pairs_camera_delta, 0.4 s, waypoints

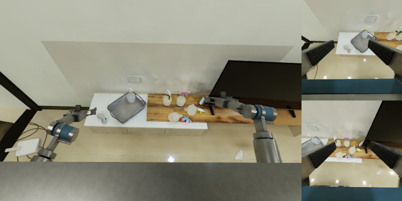R 401 -22 932, 1 -19 98, 100 -2 -1, 92. L -408 54 942, -2 -17 99, 100 -1 2, 93. Base. Camera 1250, 0 -59 -81

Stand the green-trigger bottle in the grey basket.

base forward=+17 left=+11 turn_left=+0.0
